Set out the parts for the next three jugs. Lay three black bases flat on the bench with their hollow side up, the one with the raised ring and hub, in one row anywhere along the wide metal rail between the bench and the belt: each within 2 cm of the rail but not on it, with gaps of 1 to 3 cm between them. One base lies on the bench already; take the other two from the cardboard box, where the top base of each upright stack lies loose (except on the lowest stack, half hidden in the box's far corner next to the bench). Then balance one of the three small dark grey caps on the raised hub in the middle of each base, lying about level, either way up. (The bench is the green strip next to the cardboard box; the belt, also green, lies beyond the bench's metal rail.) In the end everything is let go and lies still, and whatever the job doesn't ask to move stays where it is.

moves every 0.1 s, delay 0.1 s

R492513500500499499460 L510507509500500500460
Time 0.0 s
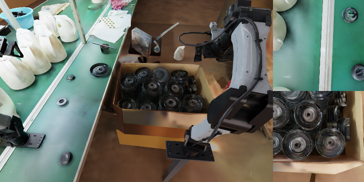C549 R577592374499587549600502500098 L354599387502589545600500494098

R484525501500499499460 L519515518500501500460
R478534500499499499461 L526520524500501500461
R484522498500501499479 L518517517499499500479
R487519497501502499490 L517516517499497500491
R487520499502502498500 L520516521501497500500
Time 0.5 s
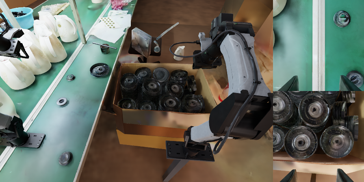C549 R571603375498588547600501503039 L362605394504589544599501489039

R484524498 L524519524
R484526498500501498500 L525523524499498499500
R484526499 L525522524
R485525499501501498500 L525521524500498500500
R485525499501501498500 L525521524
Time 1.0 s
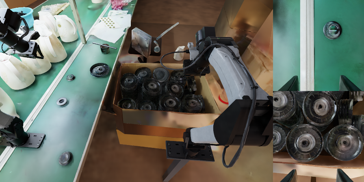C549 R563615375499588547600498506038 L373613404505589545599500488039

R485525498 L525522525500499500500
R484524499501502498500 L524522524
R485525499501502498500 L525522524
R485525500501502498500 L526521525500499500500
R486526499501502498500 L526518526
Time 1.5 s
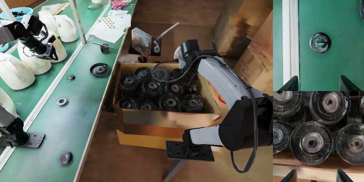C549 R555627376500589546600495509038 L384623414506590544599500486039

R485526500500502498500 L527515528
R485528500500501497500 L528510531504499499500
R485529501500501497500 L529507532505500499500
R486531500499502497500 L528508532504500499500
R487531500499502497500 L529509533504500499500
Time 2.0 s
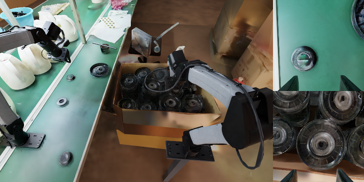C549 R548638376501588547599492511038 L395634423506591542599501484039

R488531500499502498500 L529510532504499499500
R490531501499501498500 L530511532504499499500
R490532502500501497500 L530511532504500499500
R491533501499501497500 L530510532505500499500
R493534503499500498500 L531509532506499499500
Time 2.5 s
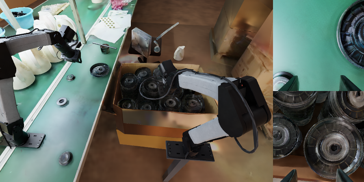C549 R542651377503589546599490513038 L406643434507590542598501482039

R496533506499499499500 L532506530507498499500
R497530505 L530503528508498499500
R499521502 L521499521507498499500
R500516499 L510502515504498499500
R500513499500499498500 L503505512503498499500
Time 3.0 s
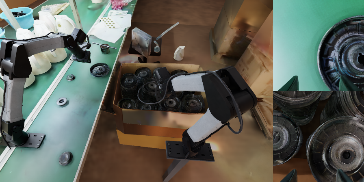C549 R540662380503589546599490513038 L416649442507589545598502482039

R500514498 L502507512502499499500
R500513498 L501509509
R500510498 L500510507
R500508499500500498500 L500509506500500499500
R500508499 L499512504
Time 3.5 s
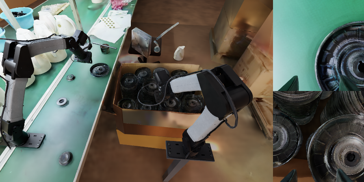C549 R540666380504589546599489513038 L418651444508588547598501482039

R500508499 L498515503
R500508498 L497516504498500500500
R500507498 L497513503
R500505498 L497511503
R500503498 L497507503
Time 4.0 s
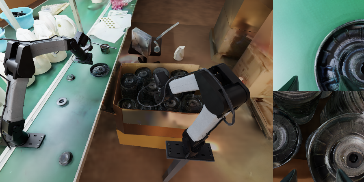C549 R540668380504589545598488513038 L418654444507588546598501482039

R500502499 L497505504
R500502499 L497505504
R500502499 L497505504
R500502499 L497505504
R500502499 L497505504
R500502499 L498504503
R500502499 L499501503
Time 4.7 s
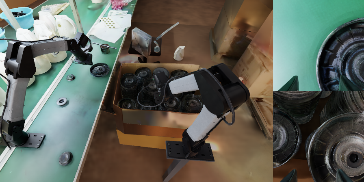C549 R540668380505589546598488513038 L417656445507589545598501482039

L501498501
L501498501
L501498501
L501498501
L501498501
L501498501
L501498501
L500498501
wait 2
L501511504
L501523507
R499514504498500504500 L500532505
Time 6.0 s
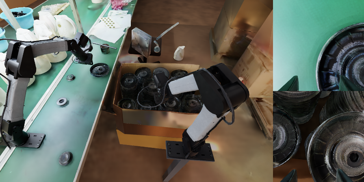C549 R540669379505589546598487513038 L418656447508588547598500482039

R497529507497499509500 L498537500497500502500
R496535504496499508500 L497535496497500502500
R499534500495499504500 L496532493497500501500
R498527497497499502500 L495531490497500501500
R501525495 L494531488497500501500
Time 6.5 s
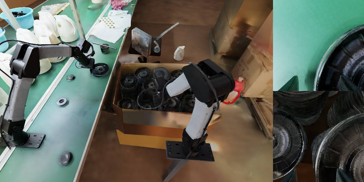C549 R538679382500589545599494513038 L418667448509587548598500482039

R501511497499500501486 L496512493497500502485
R500497501498500500486 L498498498495500502485
R499493503499500501493 L497497499495499503493
R497493505500500502475 L497498502498499502476
R497493505500500502476 L498498503501499501476
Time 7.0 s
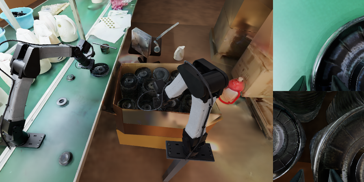C549 R539683381501590544599492513016 L418667447509589545598499481015

R497493505501500503494 L498498502500499501494
R497495504500500503500 L499498501
R497495503500500503500 L499498501
R496495503500500503500 L499498501
R496471503500500503497 L499475501
R497448503500500503497 L499451501
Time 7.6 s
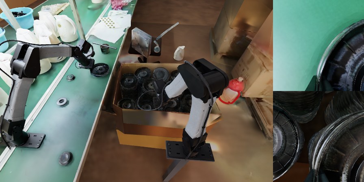C549 R539682382503590544599491513004 L418667447508589544598500481004

R494437504502497504497 L498449506
R490440507504493505497 L498454510506499498497
R485442514506491506497 L495465506505499499497
R476448509506488505497 L491468504504499499497
R468453504505487505497 L490465506505499499497
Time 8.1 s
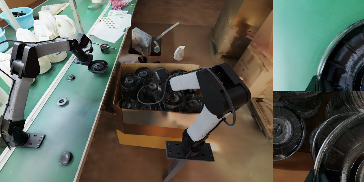C549 R538663379499592540598493518004 L416659447506591541598501482004

R462458499504486505497 L488463507505499498497
R458463497504487505497 L487462507506499498497
R455468496505488505497 L487462507506499498497
R454472494504489505497 L487461506506500498497
R456476492504491505497 L487461505506500497497
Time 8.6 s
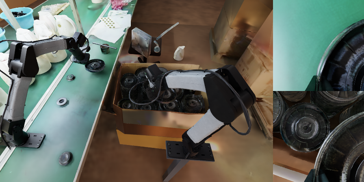C549 R524656375491592539594494535004 L410658448505591541599503483004

R456479493504491504497 L487461505506500497497
R457482492503492504497 L487463504506500497497
R457484492502492503497 L487466503506500498497
R458486491502492502497 L486469501505500498497
R457486491502492503497 L486472500504500498497
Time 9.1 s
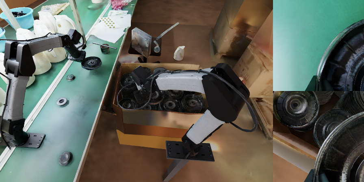C549 R506652369483591538587496549004 L404654450505590542599502484004

R457485491502492503497 L485476500504500498497
R457485491501492503497 L485478500504501498497
R456485491501492503497 L485478500504501499497
R456486491501492503497 L486477500504501499497
R455486490502492503497 L486476500504500498497
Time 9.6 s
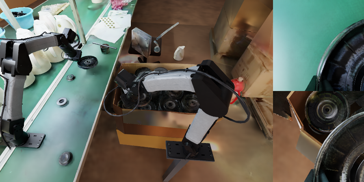C549 R489651363476591535580497561004 L398654451505590542599502485004

R456486489501491503497 L486476500504500498497
R456486489501491503497 L486476500504500498497
R455486489501491503497 L486477501504500498497
R455486488501491503497 L487477501504501498497
R454487487501490503497 L487478501504501499498
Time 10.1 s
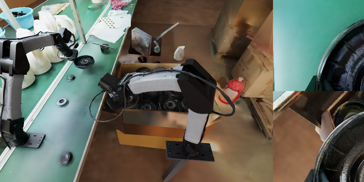C549 R472649357471590532571498570004 L391654452505591542599501486004

R455487487500490503497 L486479501505500499498
R455487487500489502497 L486480500505500499498
R454487486500489503497 L487482500504500499498
R453487485500488503497 L487482501504500499498
R454487484500488503497 L488482502504501498498
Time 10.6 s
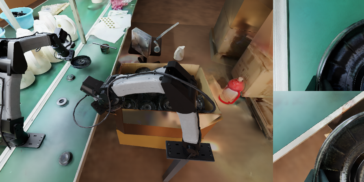C549 R455648351467590528562498578004 L385655454504590543599502487004

R454487484500487503497 L489486501504501498498
R454487484500487503497 L490489501503500499498
R454487484499487503497 L491492500
R454492484499487503497 L493494501503500499497
R454496484499486503497 L494499502
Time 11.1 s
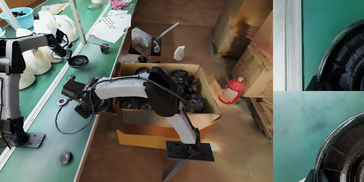C549 R437647345462590523551499586004 L380656455505590544599501487004

R455499483500486502497 L495503500
R458506490499484504497 L500499503503499500498
R463509496499483506497 L504498505503499500498
R471509500499485506497 L506498504503498500498
R481509499499489504497 L504507502
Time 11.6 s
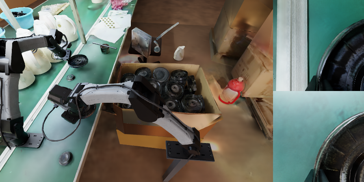C549 R422653340457589516537501593004 L379656458505588548599501488004

R488507500500493502497 L502514499499499500498
R492505501500496501497 L501520495496499500498
R493506501 L501521495496500500497
R493504502 L501519495497500500498
R494503502 L501516495
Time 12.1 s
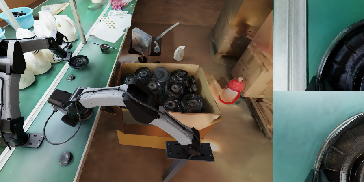C549 R419658339456589514532501595004 L379660459505587549599501488004

R497505501500499500497 L500514495497500500498
R499509500 L500514495497500500498
R499512499 L499515496497500500498
R499509499 L499512496
R500506499 L499509496
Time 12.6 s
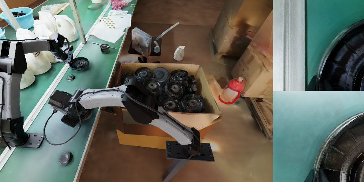C549 R418660340455588514532501595004 L379664459505588547599501488004

R500505499 L500507496
R499504499 L500506497
R500504499 L500506496
R500504499 L500506496
R500503499 L500506496
R499503499 L500506496
R499503499 L500506496
R499503499 L500504497
R499503499 L500502499
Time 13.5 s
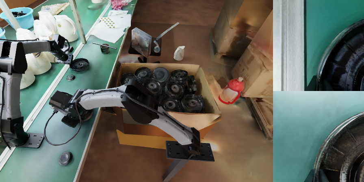C549 R418661340455588514532501595004 L379665458505588546599501487004

R499502499
R499502499
hold
R499499499
R499499499
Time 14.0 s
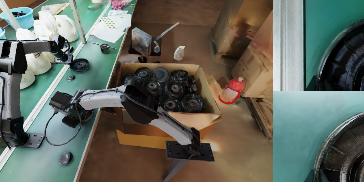C549 R418662340456589514532501595004 L379666458505589546599501487004

R499499499
R499499499
R499499499
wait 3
R499500500 L500502500
R499501500 L500504500
R499501500500500500535 L500504500500500500521
R500501500500500499535 L500503499500500500521
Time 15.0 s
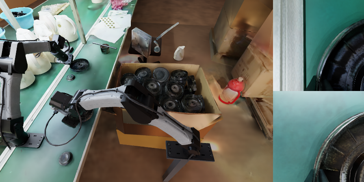C549 R418662340456589514531501595010 L379666458505589546599501487007

R500502500500500499521 L500503499499500500514
L499503498
L499503499
L499502499
R499475500 L500479498
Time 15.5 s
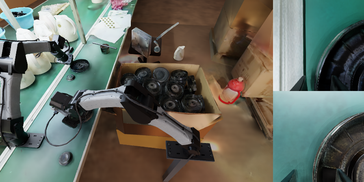C549 R418663340456589514531501595037 L379666458505588546599501487023

R500451500 L500454498
R504436509501505505500 L502441494503501500540
R511433518502509508500 L504435492508502499540
R526448526502512506500 L505446480507502499540
R533454532502513508500 L506456473505503499523
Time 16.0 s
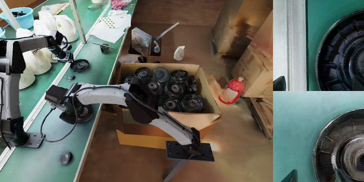C549 R421651339460591513532501595037 L378658453505591542599500487069

R538464539502515507500 L507467470504503500510
R541477541502515505500 L508476469503503500500
R541484538502514505500 L508478469504503500500
R541487535502513504500 L510477469504504500500
R530484525502510504500 L510477479505504500500
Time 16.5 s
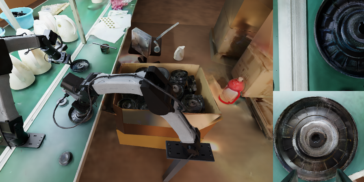C549 R435646351458588520545501590037 L377652441506591541599500487085

R529483526502511505500 L510479480505504500500
R532484528502511505500 L510482476505504500500
R539486533502513505500 L511483469504504500500
R529484527502511505500 L510481479504503500500
R530485526502510505500 L509480479505503500500
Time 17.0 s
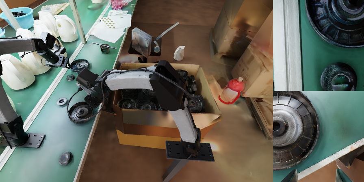C549 R446647360459588525554501584037 L379651431507591541599500484085

R532486526502510505500 L509484475504503500500
R540488531502512505500 L509485468503503500500
R530486525502510504500 L509483480504503500500
R529486523502509504500 L508483480505503500500
R531488524502509505500 L508486476504503500500
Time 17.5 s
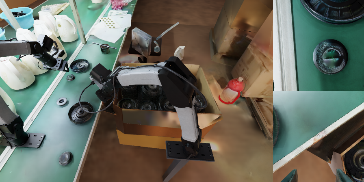C549 R457648369460586530562502578037 L380649422508591541598500482085

R539490529502511505500 L508488468503503500500
R530488523502509504500 L507486479504502500500
R529488521502508504500 L507486479505502500500
R531489523502509505500 L507488476504502500500
R539490528502510505500 L507489469503502500500
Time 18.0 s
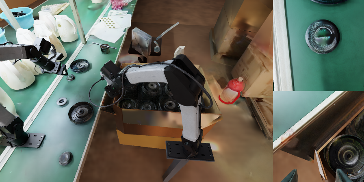C549 R468649377462585535570502571037 L382649412509591541598500479085

R530488521502508504500 L506488479504501500500
R529489519502507504500 L505489478503500500500
R530489521503507505500 L504492473502500501500
R538491527503509505500 L505492468502501501500
R530490520502507504500 L503491477
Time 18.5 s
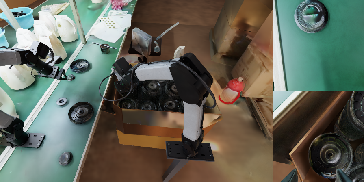C549 R480650387464584540578504563037 L384648402511591541597499476085

R529490518502507503500 L503492477503500501500
R530490519502507504500 L502494473
R538491525503509504500 L503495466502501501500
R529490519503507504500 L501493477
R528491518503506504500 L501494477
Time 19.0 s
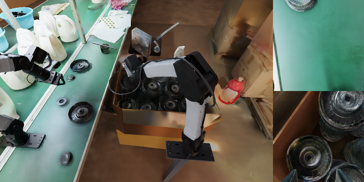C549 R492652396467583544584504554037 L385647392512590541597499474085

R530491520503506504500 L502496473
R538492525502509504500 L502496467501501501500
R529491517502507503500 L501495478
R527497516502506503500 L501498479
R528502519502506503500 L502502474
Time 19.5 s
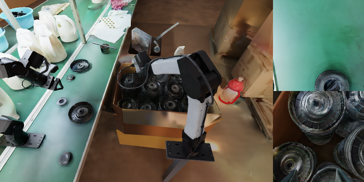C549 R502652404469582549589506546037 L386646382513590541596499472085

R535508524501509503500 L502503468501500501500
R530519526501509504500 L501508473503499501500
R521528524501508504500 L500514480503498502500
R515530519500507504500 L500517486503498502500
R512523511499505503500 L499511492504497502500
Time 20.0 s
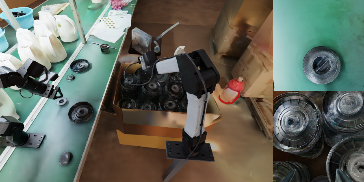C549 R511656416470577557592508538037 L388651372513591540595500470085

R510519502498505502500 L499508497503498501500
R509517497497504501500 L499506500503498500500
R508519495496504500500 L499507501
R507518495497504500500 L499508500
R507515495497504500500 L499507500501500501500
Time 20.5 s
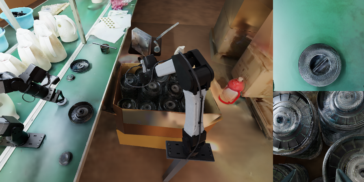C549 R512663417471577556593509536037 L389655371513590541596500471085

R507513495497504500500 L499506500
R506512495498504500500 L499506499
R506513495498504500500 L500506499
R507513495498504500500 L500506499
R507510496498504500500 L500504499
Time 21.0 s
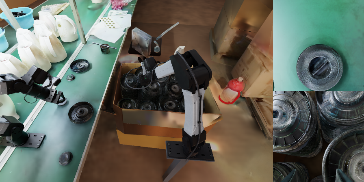C549 R512667416471578555593509535037 L389658371513590541596500471085

R506507497498503500500 L499502498
R506504497499503500500
R506504498499503500500
R506503498499503500500
R506503498499503500500
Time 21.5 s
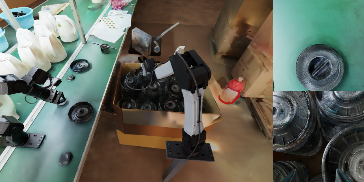C549 R512668416472579555593510534037 L389659371513590541596500471085

R506503498499503500500
R506503498499503500500 L500498501
R506503498499503500500 L500498501
R505503498
R503502499
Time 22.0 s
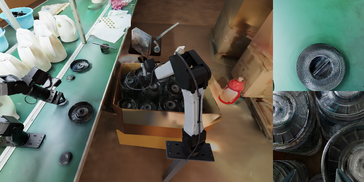C549 R513669416472579554594510533037 L388659371512590542596501471085

R502500500
hold
hold
hold
hold
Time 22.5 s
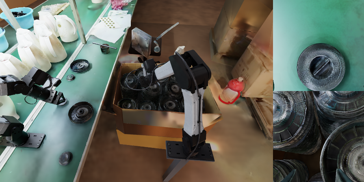C549 R513669415473579554594510532037 L388659371512590542596501470085

L501507502
L503513504
L502518503
L500516500497500501500
L499514499497500501500
L500512500
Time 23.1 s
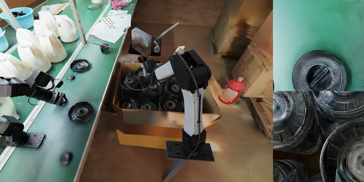C549 R513669415473579554594510532037 L390663373513589544596501470085

L500513500
L499513500
L499511499
L499510498
L499510499
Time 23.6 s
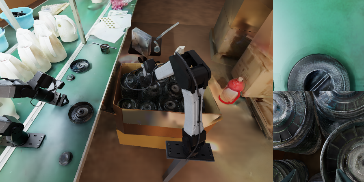C549 R513669415473579554594510532037 L390666374513589544596501470085

L499509499
L499507498
L499505498
L499504499
L499504499
L499504499
L499504499
L499504499
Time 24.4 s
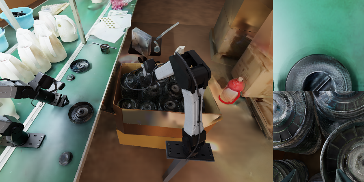C549 R513669415473579554594510532037 L390668374513589543596501470085

L500502499
hold
hold
L500500500499501500460
L500500500499501500460
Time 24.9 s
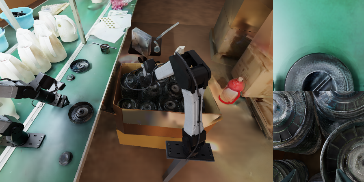C549 R513669415473579554594510532037 L390668373512590542596501470074

L500500500500500500472
L500500500500500500478
L500500500500500500478
L500500500500500500478
L500477500
L500453500
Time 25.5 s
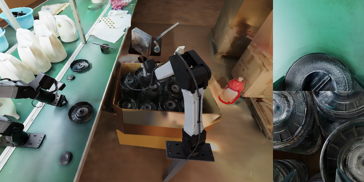C549 R513669415473579554594510532037 L389668373512590541595501470059

L504437519502501498490
L511429541507501495490
L509449548506501496490
L506470546503502498490
L504482544
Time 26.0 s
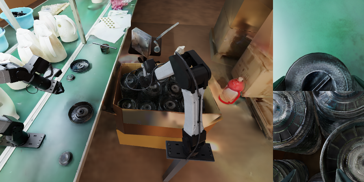C549 R513669415473579554594510532037 L390650381511590541596501472059

L505485546
L506485548502503499490
L506487549503502499490
L506488550503502498490
L505489550503502498490
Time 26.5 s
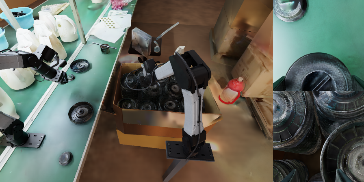C549 R513669415473579554594510532037 L391649398510591539596501472059

L505489551503502498490
L505489551503502498490
L504489551503502499490
L503490549503502499490
L503491548502502499490
